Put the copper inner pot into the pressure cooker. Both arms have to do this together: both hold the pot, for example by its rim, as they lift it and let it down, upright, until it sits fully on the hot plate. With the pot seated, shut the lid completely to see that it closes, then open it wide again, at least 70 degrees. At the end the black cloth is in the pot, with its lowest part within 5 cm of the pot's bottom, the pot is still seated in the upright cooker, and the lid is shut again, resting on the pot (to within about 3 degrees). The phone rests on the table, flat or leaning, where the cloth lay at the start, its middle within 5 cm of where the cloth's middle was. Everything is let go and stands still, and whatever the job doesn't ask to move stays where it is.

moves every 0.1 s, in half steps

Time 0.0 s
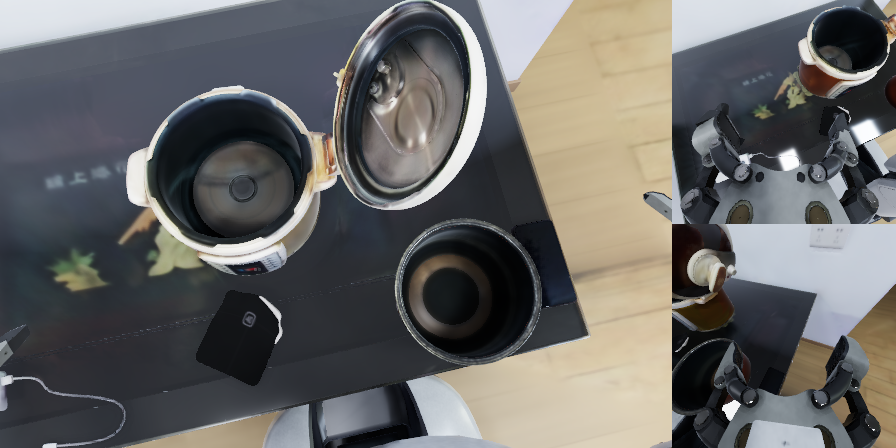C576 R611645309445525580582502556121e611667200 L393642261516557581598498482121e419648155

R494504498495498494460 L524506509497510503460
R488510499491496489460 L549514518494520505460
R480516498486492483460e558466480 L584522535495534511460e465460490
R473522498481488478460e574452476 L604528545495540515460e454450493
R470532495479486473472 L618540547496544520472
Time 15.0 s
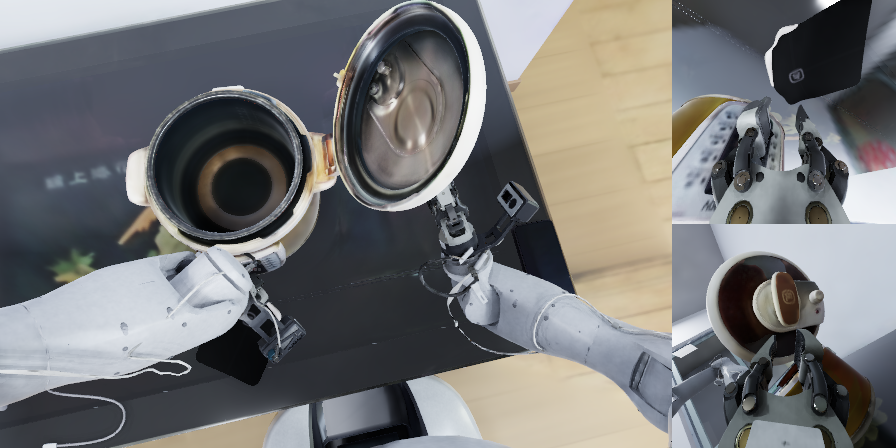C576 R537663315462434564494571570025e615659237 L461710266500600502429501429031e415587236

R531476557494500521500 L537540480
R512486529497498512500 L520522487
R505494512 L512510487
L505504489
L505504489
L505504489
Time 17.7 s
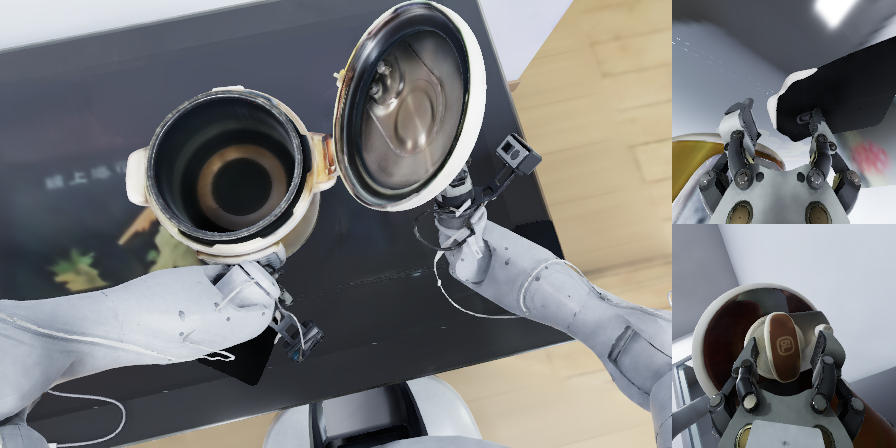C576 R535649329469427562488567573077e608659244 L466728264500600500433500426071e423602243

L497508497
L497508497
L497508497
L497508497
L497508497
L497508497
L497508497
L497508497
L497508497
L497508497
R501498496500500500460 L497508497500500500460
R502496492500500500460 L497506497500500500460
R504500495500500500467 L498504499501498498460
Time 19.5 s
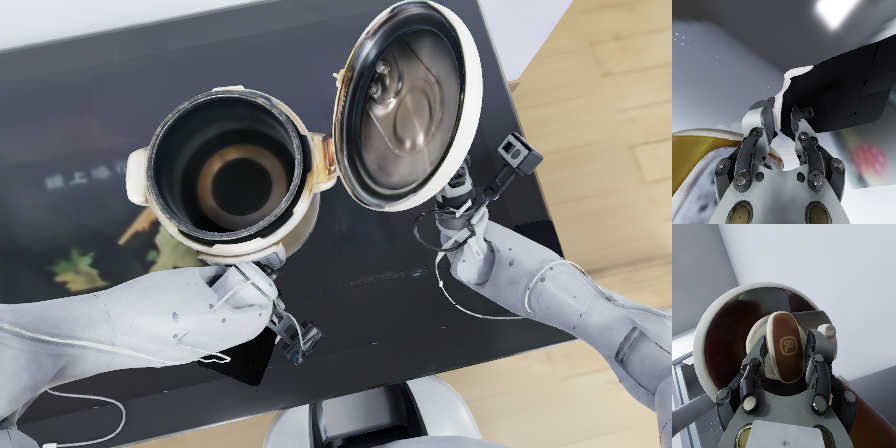C576 R534646328465429561492567574052e611657245 L466725263501600500434500425016e421599241

R450440492517494457490 L495434496501480498483
R430426490525488451490 L498412501501472496486
R414428487526482447490 L497396503502458494486
R408436486523480449484 L498390501502450492486
R403450484520480447484 L496392501502446492490e441460433
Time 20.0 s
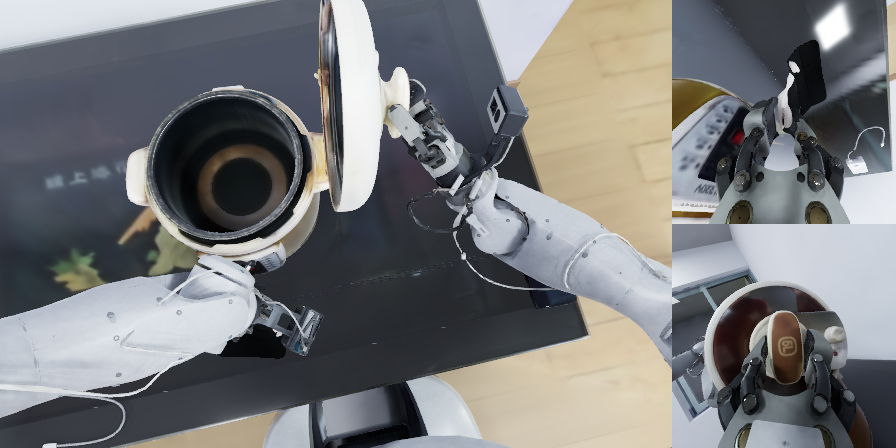C576 R514631326430443543509552585049e619646252 L465703261504600500464501407014e411587232

R400460485516482446484 L492394500502442492490e442468427
R400474485512488445490e495470530 L493394496503442490490
R402484486509492442490e487476530 L490390497504444493490
R400496485506494443490 L486390498504448493490
R400504485504496445490 L484390499504452493490e463484418
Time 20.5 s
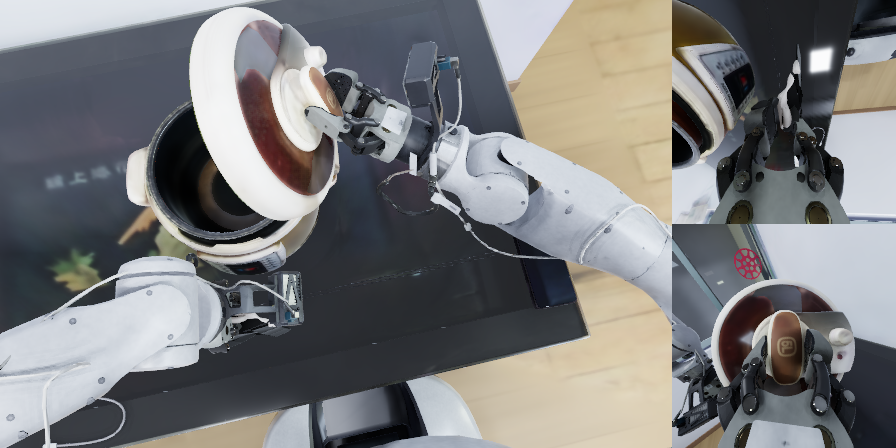C576 R489628323407484534526536590049e616637261 L462677259510599503514502401013e401578214

R400516485504496445490 L479390502504456495490e467496421
R403526484504496445490 L478390504502460494490
R406538485504496443490 L469392512504466495490
R408546486504496443490e404470549 L464394517506470495490
R420550487505496447490e405474539 L453398524506472495490
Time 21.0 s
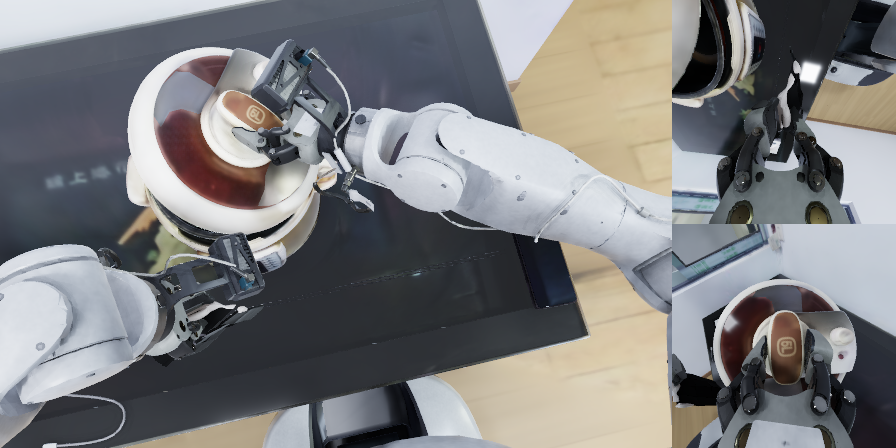C576 R468638321411531533539515591049e599628273 L455651259512599507544501410012e395576198

R431552488503498453490 L448402528503476497490
R449542489502498465490 L445414532503480497490
R463530491501498475490 L447426532504486499490
R473524494502498480490 L457446527502490499490
R473524494504498480490 L467462521502494499490
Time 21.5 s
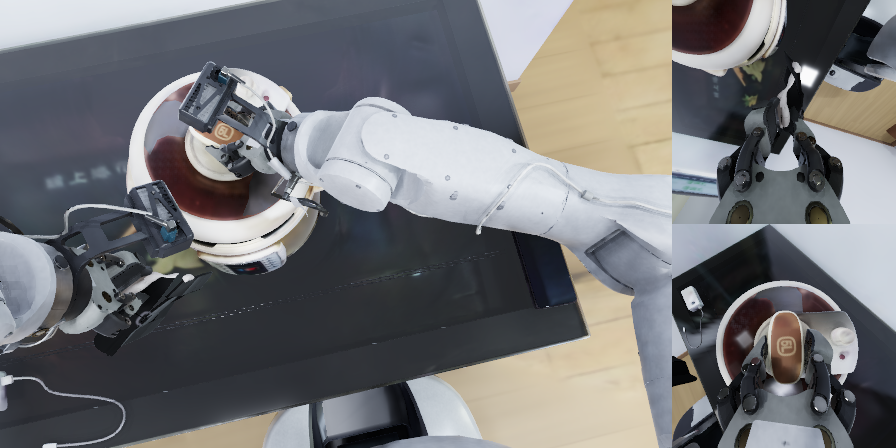C576 R458649320423554533541502591049e583622278 L443633265512599509555501416011e395574193

R477520493503500484490 L482480513
R479518494502500486490 L494492507e506480493
R483512495501498490490 Le509474492
R485508494500498492490 L496496501
R491500495 L498498501
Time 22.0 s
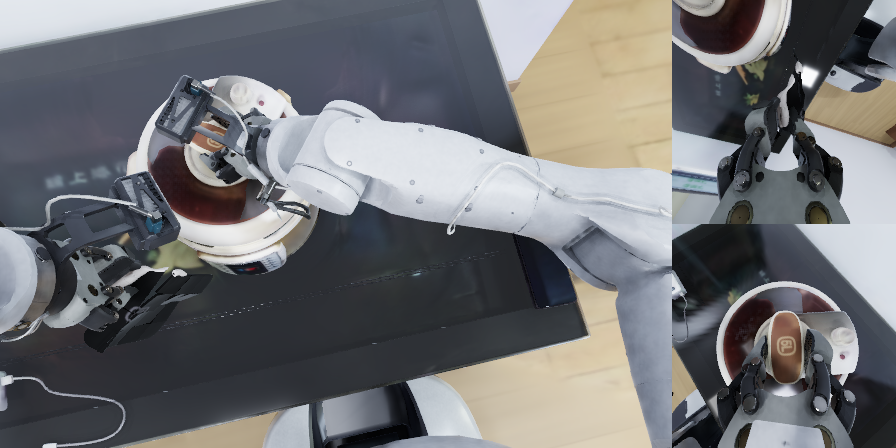C576 R456654319430562534541496591049e577619279 L442632266513599510555501417010e396571192

R493496496
R493494496
R493494496
R493494496
R493494496
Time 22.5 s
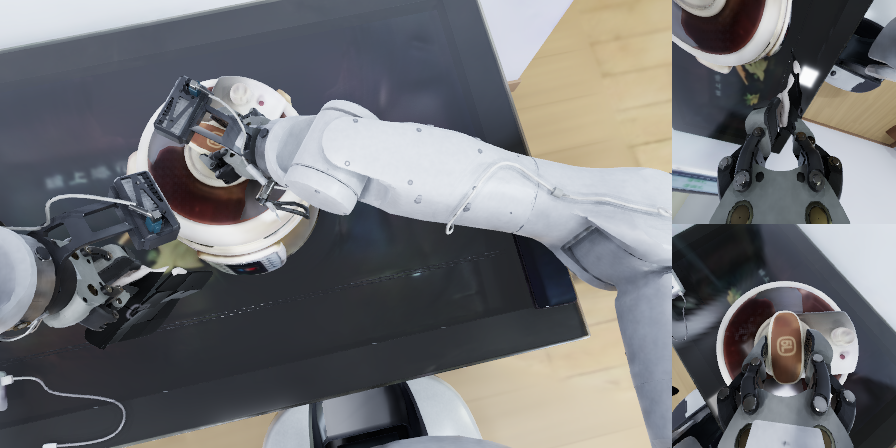C576 R456654319430563534541496591049e576619279 L442632266513599510556501417009e396571192

R495494496
R495494496
R493494496
R495494496
R495494496
R495494496
R495494496
R495494496
R496500499500500500490
R498506499501500498490
R496508499501498496490
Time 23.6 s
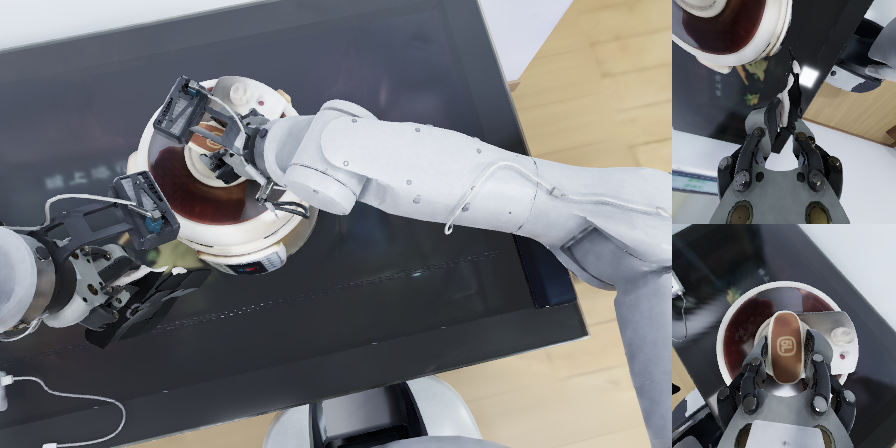C576 R456654319430563534541496591049e576619279 L442632266513599510556501417009e396571192

R496508499
R496506501
R498504499
R498504499
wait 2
R510482501499500512490
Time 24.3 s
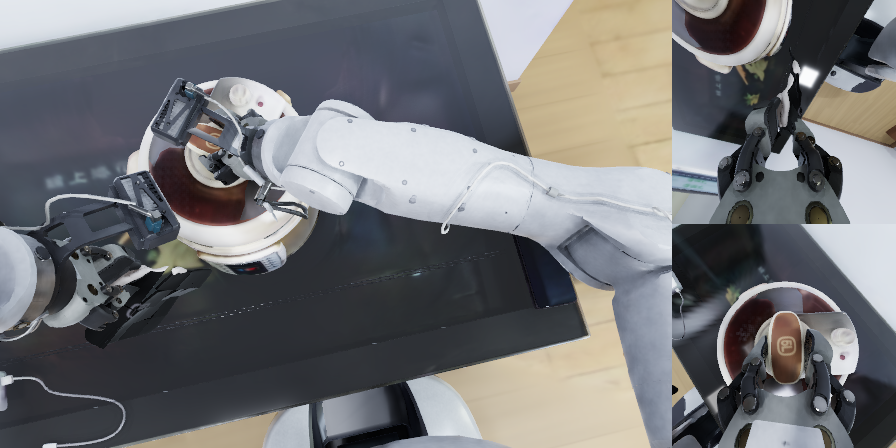C576 R455655319430563534540496592049e577620279 L442632266513599510556501417009e396571191

R520460502498500527490
R542436506495500544490
R554426508494500555490 Le508478494
R568426510493502558490 Le510472493
R576432510493502558490 L496498499
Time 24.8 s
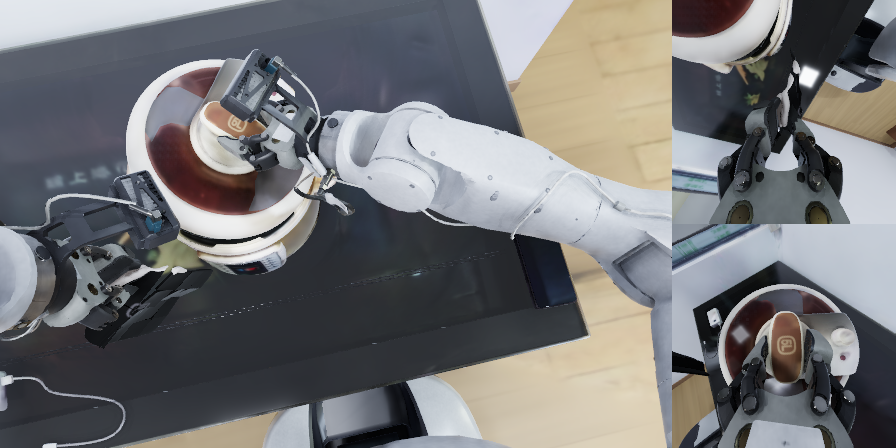C576 R466640320410531531537516591049e596629274 L442632267512599510556502417009e397568191

R585440510493502558490e587564444
R588448511493502558490e576562439
R595460511493500558490 Le512472493
R597468512494500557490 Le515466492
R599482512494502557490 L503492524502492499491
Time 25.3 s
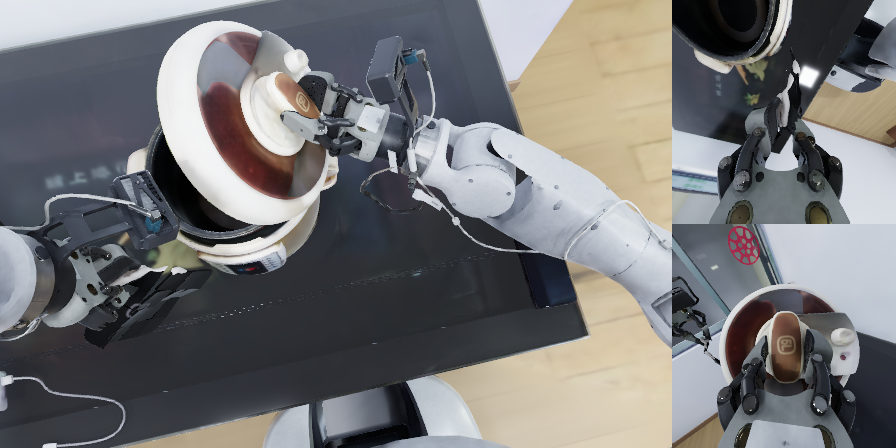C576 R487628322406483531523537590049e612642260 L442632267513599510556501417009e399565192

R599490512494502557490 L513490550504486495491
R599502512492502554490 L520486581506480493491
R597512512492500554490e498550451 L525482601507474492492
R576516510496500543490e487546461 L524480611509472492491
R554516508497502532490 L523480613509472492491
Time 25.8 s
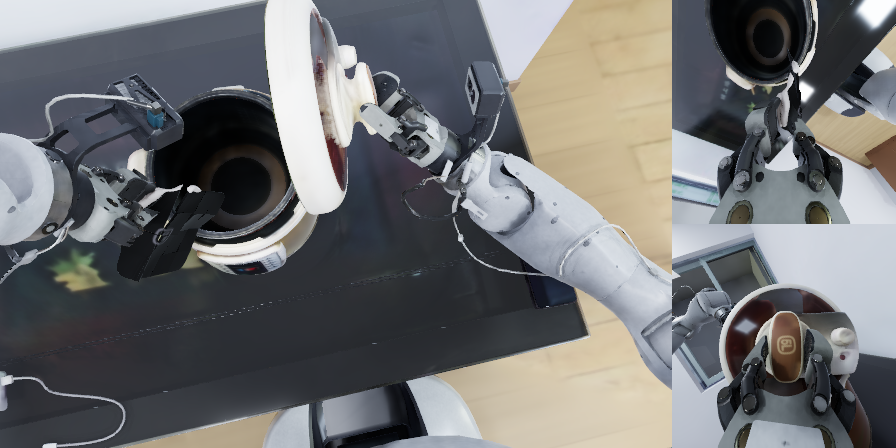C576 R508629325423445532503548588049e614651250 L448627289517597519572501431009e407558205

R526510505497502516490 L523480613509474492491
R510506503 L523480615509474492492
R501504502 L523492613508478494492e542512577
R501504502 L522506611507482496492e543524581
L515556571504490499492
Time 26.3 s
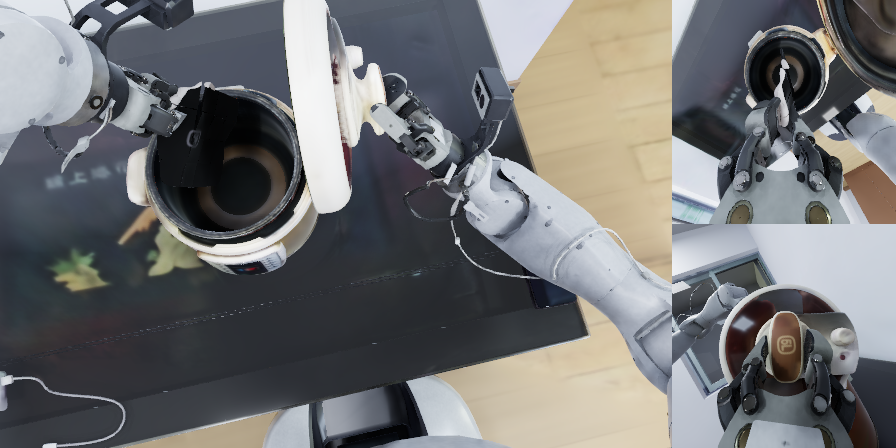C576 R511629325426442533501549587049e613653249 L454626316520594528584499446009e416561223

L506596535
L495618509
L496620501e487552523
L492620500e485558523
L494620500
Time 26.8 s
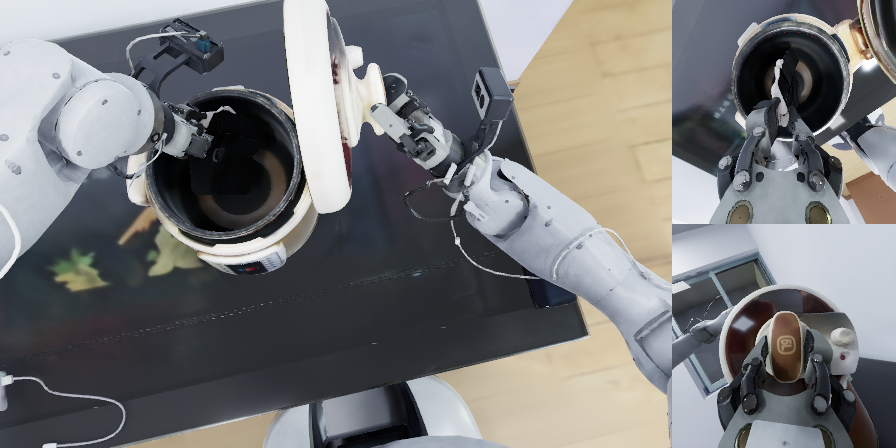C576 R511629325426442533501549587049e613653249 L454654319519594529585499447009e415573230

L489606503
L486596506
L483582509
L481576509e501546517
L483564509e502542513
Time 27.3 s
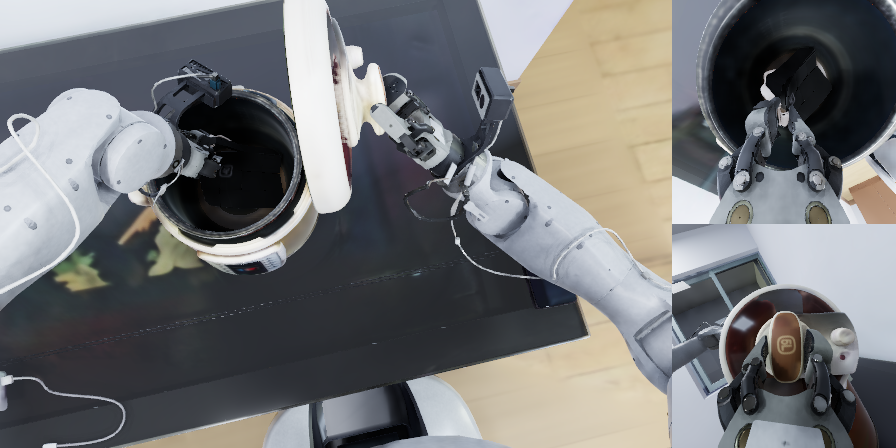C576 R511629325426442533501549587049e613653249 L451676321519594529585499447009e415583235

L485556508
Re507492506 L490528507
Re507492506 L496508505
L498496506
L498496506
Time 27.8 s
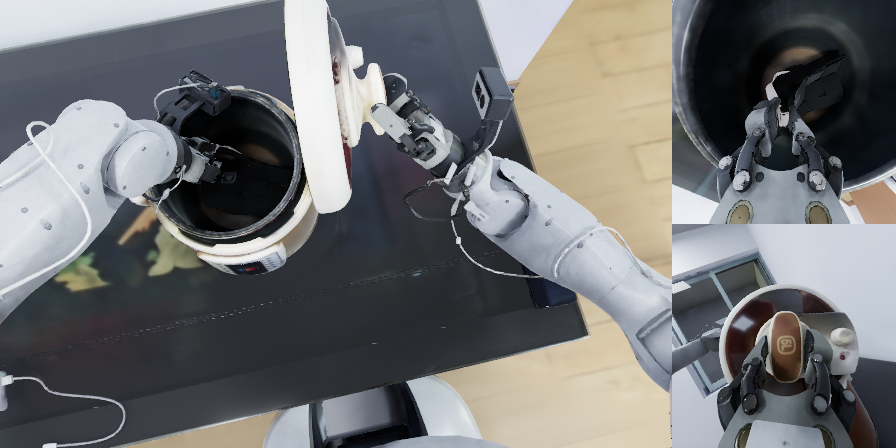C576 R511629325426442533501548587049e613652249 L450682321519594528585499448009e415588236

L499496504
L499496504
L499496504
hold
hold
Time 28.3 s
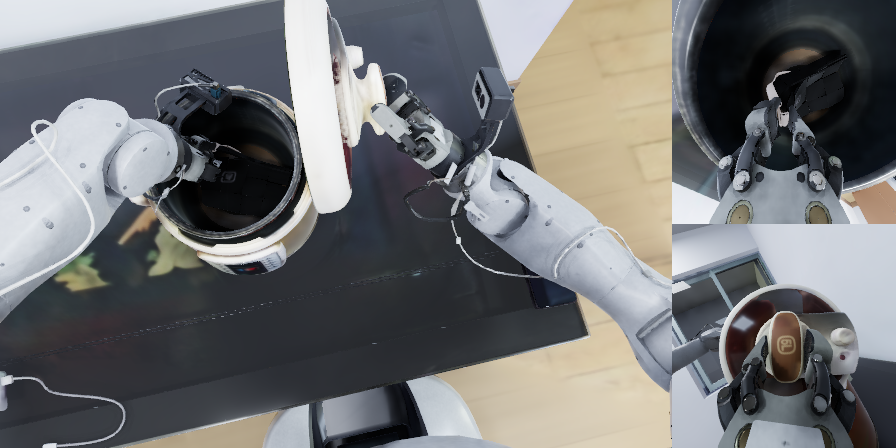C576 R511629325426442533501548587049e613652249 L450681321518594529585500447009e415587236

hold
hold
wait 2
L500498500500500500540
L500498500500500500540
L500476500500500500534
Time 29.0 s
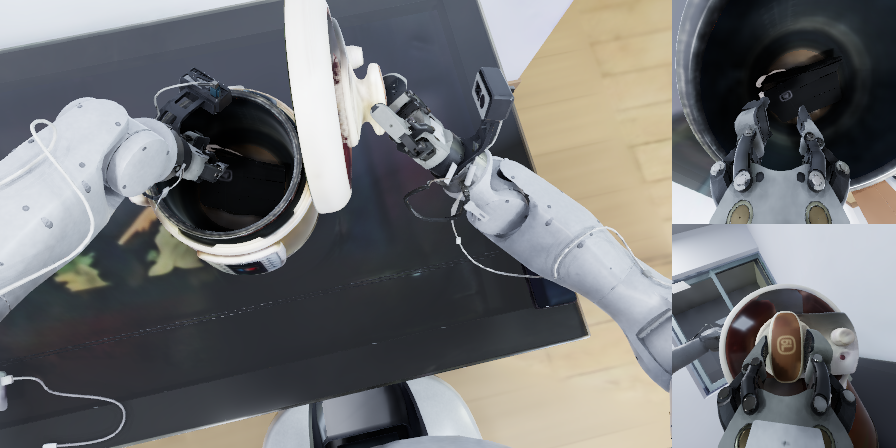C576 R511629325426442533501548587049e613652249 L450681322518594529585500447041e415586236

L498454499500500500514
L491416502
L484394499
L462384501e473472463
L442386498e470482460
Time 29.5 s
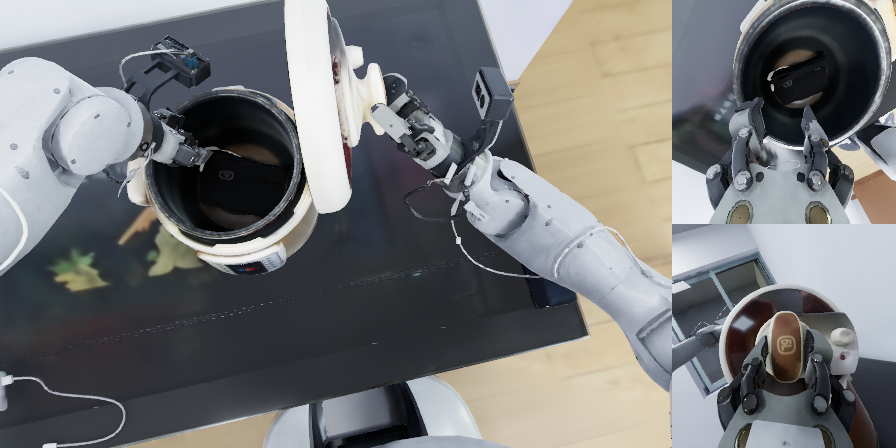C576 R511629325426442533501548587049e613652249 L445659320518594528584500446049e412579230

L410420494
L387448494
L370480489
L366494488
L373502486e477534481
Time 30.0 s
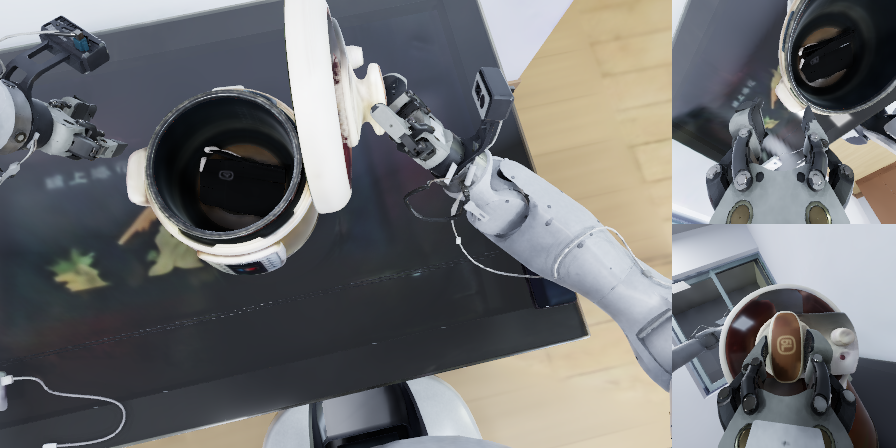C576 R511629325426442533501548587049e613652249 L418650318519594529584500445049e405579222

L379506485e481538486
L411504491
L435502494
L466502494
L487502496
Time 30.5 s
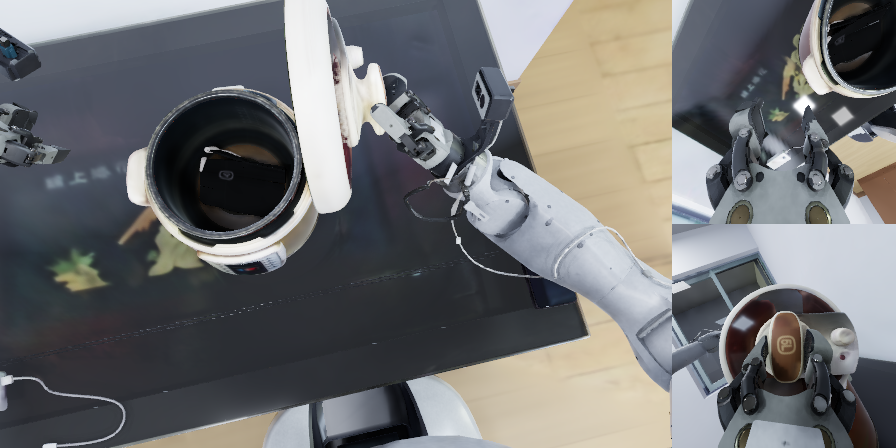C576 R511629325426442533501548587049e613652249 L402650317518594530585500447049e403584221

L497502497
L497502497
L497502497
L497502497
L496502499
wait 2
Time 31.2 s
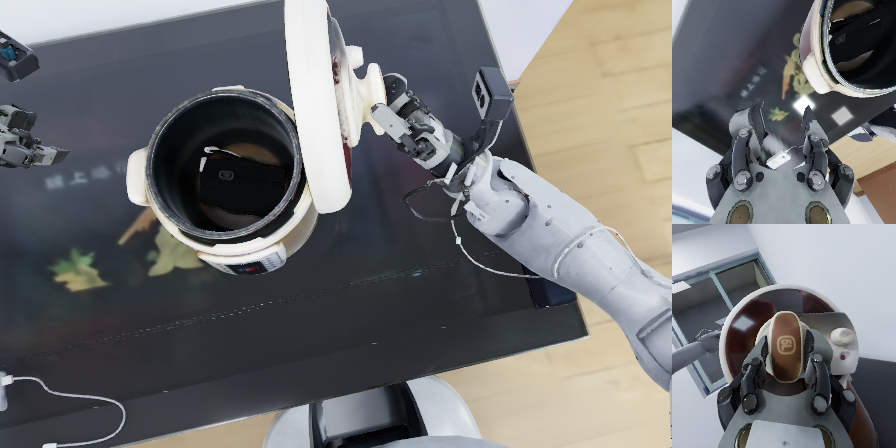C576 R511629325426442533501548587049e614651250 L401650316518594529585500447049e403584221

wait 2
R478496498501500484490
R456490495503500470490
R429490492505500454490
R413492491506500445490
R407502489507500440490
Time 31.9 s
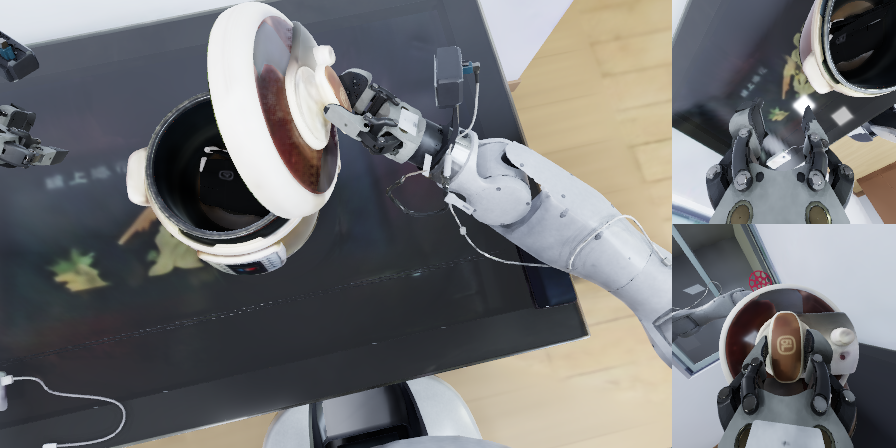C576 R495627323410470531517542589049e614645256 L401650316518594529585500447049e403584221

R407510489507500440490e469476543
R407522489507500440490e451480546
R407530489507500442490
R411540491509500440490
R415548490509500440490
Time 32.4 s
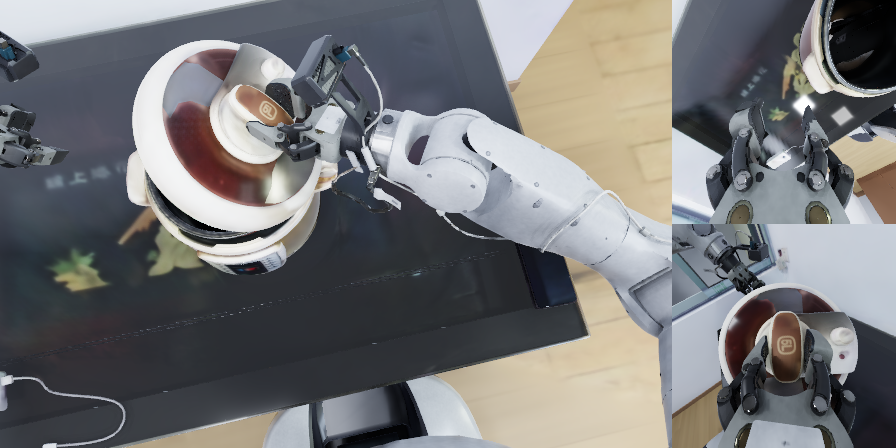C576 R472635321407519531535523591049e602638267 L401650316518594529585500447049e403584221

R426556491508500444490
R433558493508498446490
R452548494506498458490
R468536497505500470490e444482515
R476530497503500476490e454490507
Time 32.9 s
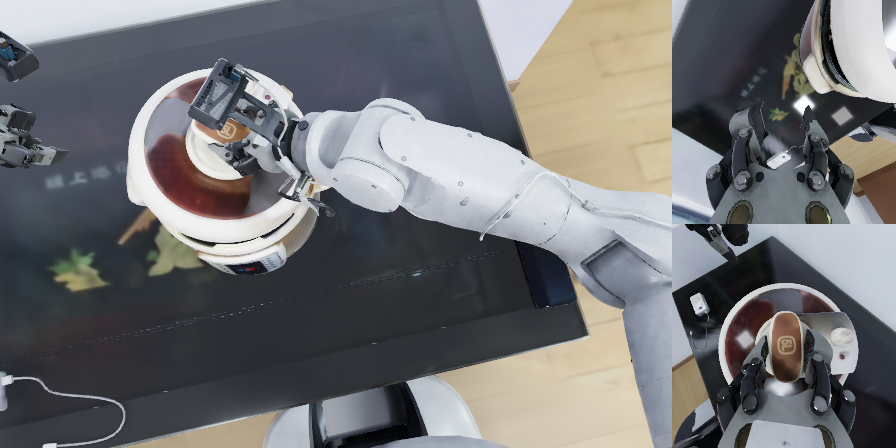C576 R460647319420550533540505591049e585630275 L401650316518594529585500447049e403584221

R478528498502500478490
R482524497504500480490
R486522498503500484490
R490516499504498487490
R492514500503498488490
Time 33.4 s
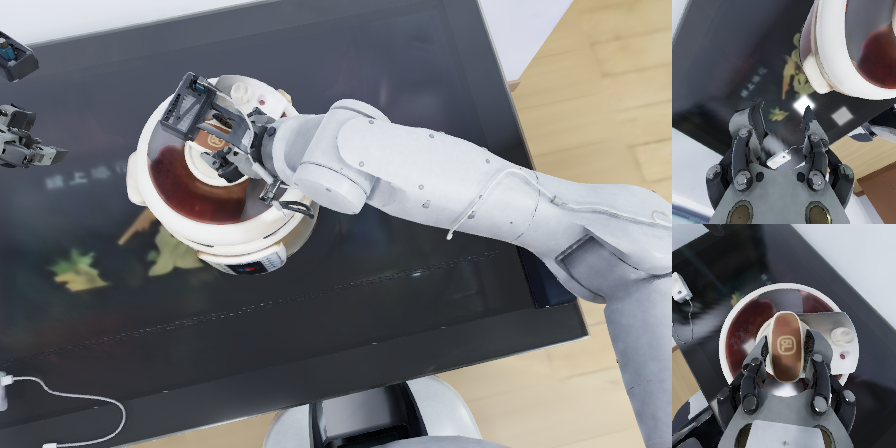C576 R456653319428561533541498591049e577627277 L401650316518594529585500447049e403584221

R496506499502498494490
hold
hold
hold
R500500500502500499540
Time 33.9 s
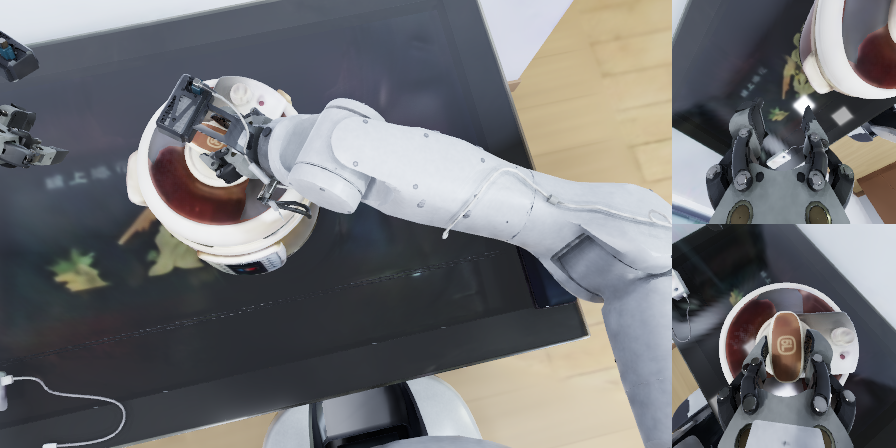C576 R456653319429562533540497591052e576626277 L401650316518594529585500447049e403584221

R500498500502500499540
R510478495500502500540
R520458487499504502532
R561456478498520506519
R596472470496534507509
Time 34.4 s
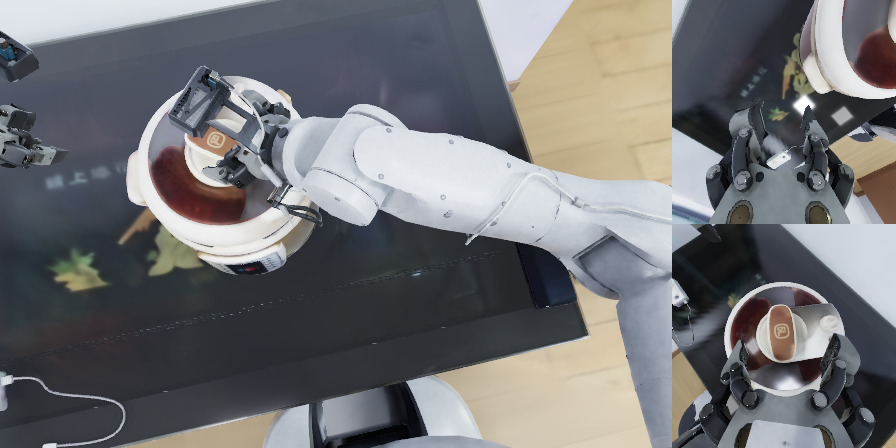C576 R465647317432561541551499586107e583626277 L401650316518594529585500447049e403584221

R618508462494538505500
R622530461493540504500
R623552459490540505500e584556456
R618562460491538504500e578562446
R614574460486536504500
